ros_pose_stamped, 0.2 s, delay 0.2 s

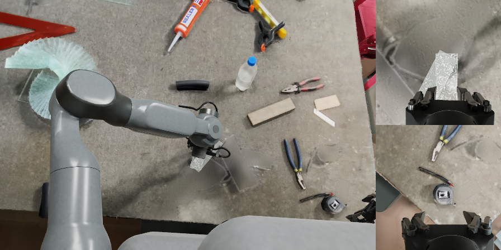R 185 -481 142, 0 0 -100, 70 -72 0, 80. L 372 13 23, 0 0 -100, 16 99 0, 43. Camera 112 42 1087, 32 2 -95, 6 -100 0
right_pose: {position: {x: 0.1848, y: -0.4812, z: 0.1420}, orientation: {x: -0.927, y: -0.375, z: -0.001, w: 0.002}}
right_gripper: {position: 0.0797}
left_pose: {position: {x: 0.3722, y: 0.0132, z: 0.0227}, orientation: {x: -0.082, y: -0.997, z: 0.000, w: 0.001}}
left_gripper: {position: 0.0426}

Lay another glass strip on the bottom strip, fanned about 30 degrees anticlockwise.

right_pose: {position: {x: 0.1848, y: -0.4812, z: 0.1419}, orientation: {x: -0.927, y: -0.375, z: -0.001, w: 0.002}}
right_gripper: {position: 0.0804}
left_pose: {position: {x: 0.3722, y: 0.0130, z: 0.0182}, orientation: {x: -0.085, y: -0.996, z: 0.000, w: 0.001}}
left_gripper: {position: 0.0557}
